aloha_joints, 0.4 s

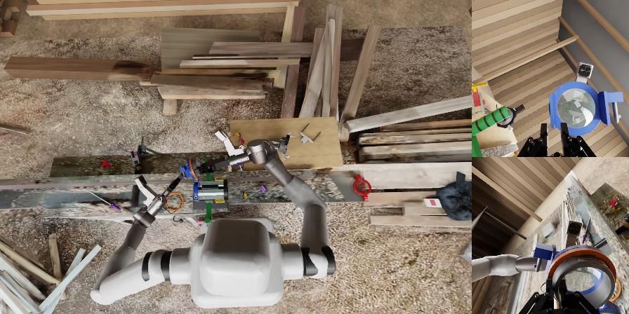R joints 39 18 -45 -91 74 58 29, 345 150 337, -22 96 -18, 66 1 -75, 7. L joints 27 51 12 -92 -102 12 -66, 347 232 246, 62 -69 38, -48 5 88, 17. Camera 55 -8 1349, 32 0 -95, -3 -100 -1
[0.468, 0.885, 0.210, -1.612, -1.777, 0.217, -1.144, 0.24, 0.686, 0.323, -0.782, -1.586, 1.299, 1.010, 0.511, 0.11]

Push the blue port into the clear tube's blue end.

[0.391, 0.844, 0.242, -1.654, -1.772, 0.223, -1.037, 0.23, 0.687, 0.323, -0.781, -1.586, 1.299, 1.010, 0.511, 0.00]
